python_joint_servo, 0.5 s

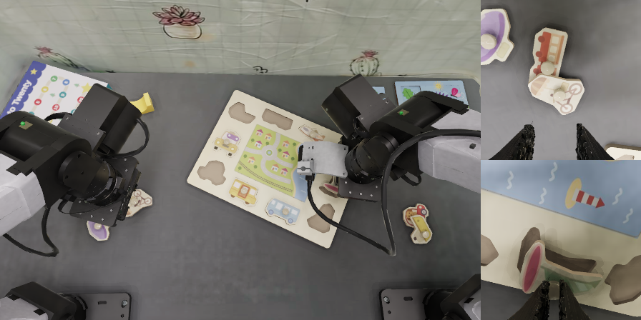R joints 33 94 55 -51 0 -48, 222 -164 34, 0 0 -100, 99 -15 0, 10. L joints -26 78 49 -60 0 -101, 187 217 70, 0 -1 -100, 96 -27 0, 31. Camera 82 33 627, 29 -2 -96, -1 -100 1
right.servo_j([0.578, 1.644, 0.958, -0.882, -0.003, -0.845])
right.gripper.move(0.010)
left.servo_j([-0.456, 1.362, 0.849, -1.052, 0.005, -1.765])
left.gripper.move(0.031)

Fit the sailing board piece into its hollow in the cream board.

right.servo_j([0.591, 1.645, 0.955, -0.872, 0.000, -0.846])
right.gripper.move(0.000)
left.gripper.move(0.032)
